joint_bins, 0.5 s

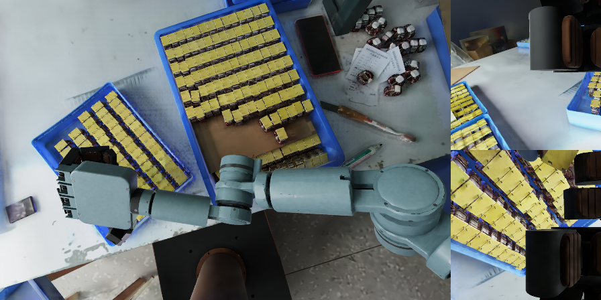R joints 140 -104 -16 45 -105 -33 -51, 366 132 87, 53 -10 -84, -65 -69 -32, 21, tips -69 -78 103, -75 -114 112, -48 -112 104, -14 -82 62, 5 -92 53. L joints -94 -51 -125 79 -104 -132 -17, 362 422 170, 93 0 -37, 0 -100 -1, 147, tips -81 47 121, -118 210 87, -92 222 82, -12 82 61, 8 92 53. Camera 251 -91 594, 20 -6 -98, -28 -96 0

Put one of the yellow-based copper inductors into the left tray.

128 127 124 123 125 124 135 32 128 128 128 128 128 128 128 128 128 128 128 128 128 128 128 128 128 128 128 128 128 128 254 128 128 128 128 128 128 128 128 128 128 128 128 128 128 128
